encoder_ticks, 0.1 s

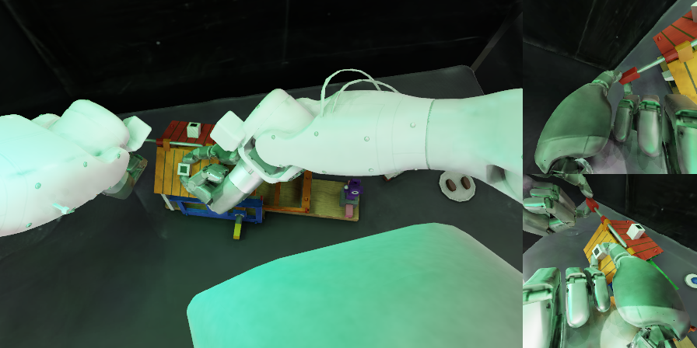R joints 101 -13 -31 77 125 -40 -17, 471 137 179, 52 81 -27, 80 -34 50, 18, tips -44 -81 196, -43 -108 197, -25 -78 97, -5 -81 92, 14 -86 82. L joints 132 -28 -69 95 123 -38 8, 545 246 194, 83 -25 -50, -48 12 -87, 13, tips -43 83 192, -43 105 193, -27 76 99, -5 78 94, 13 84 84. Camera 159 60 799, 41 -7 -91, -17 -98 0
3200,1898,1691,2926,3468,1588,1852,18,-44,-81,196,-43,-108,197,-25,-78,97,-5,-81,92,14,-86,82,3545,1735,1258,3131,3442,1620,2137,13,-43,83,192,-43,105,193,-27,76,99,-5,78,94,13,84,84

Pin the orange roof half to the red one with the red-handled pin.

3200,1898,1691,2926,3468,1588,1852,1,-44,-81,196,-43,-107,197,-25,-78,97,-5,-81,92,14,-86,82,3545,1738,1260,3135,3449,1620,2145,0,-43,83,192,-43,105,193,-27,76,99,-5,78,94,13,84,84
